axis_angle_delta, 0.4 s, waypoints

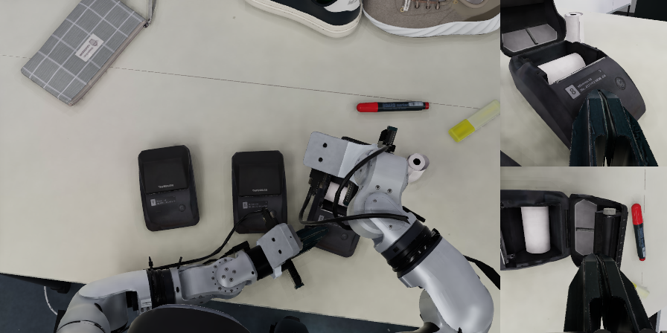R 356 -169 127, 43 3 -90, 90 -15 42, 0. L 260 -130 41, 57 -81 -13, -82 -58 0, 0. Camera 55 -44 915, 32 5 -95, 14 -99 0

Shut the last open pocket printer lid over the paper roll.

right position: 5.6 -1.4 0.3; rotation: 0.64 -0.67 0.36 13.2
left position: -0.2 0.1 -0.8; rotation: 0.84 0.51 -0.18 1.7
